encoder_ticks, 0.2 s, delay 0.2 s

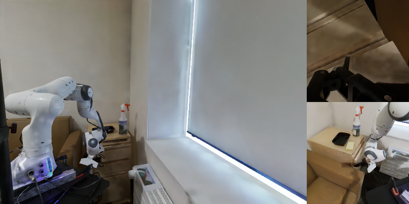R joints 23 69 -2 -101 142 146 -143, 520 239 -179, 41 51 -76, -47 83 30, 89. Camera -369 -813 534, 88 46 -13, 46 -88 3
2310,2838,2022,893,3664,3704,423,89

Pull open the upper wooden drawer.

2297,2795,1965,781,3689,3634,378,89
